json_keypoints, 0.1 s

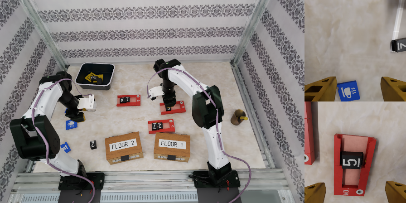R 381 -102 95, 2 1 -100, 97 22 2, 62. L 280 309 134, 1 -20 -98, -100 -7 0, 46. Camera -167 -41 893, 56 2 -83, -1 -100 -3
{"right": {"points": [378.5, -103.3, 214.9, 340.9, -110.8, 94.0, 420.8, -92.5, 95.9]}, "left": {"points": [278.6, 332.1, 251.9, 247.4, 306.4, 134.2, 313.0, 310.7, 134.2]}}

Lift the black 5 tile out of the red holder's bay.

{"right": {"points": [383.8, -102.1, 197.3, 343.3, -111.6, 77.6, 423.0, -93.4, 77.1]}, "left": {"points": [278.6, 331.9, 251.9, 247.4, 306.3, 134.2, 313.0, 310.7, 134.2]}}
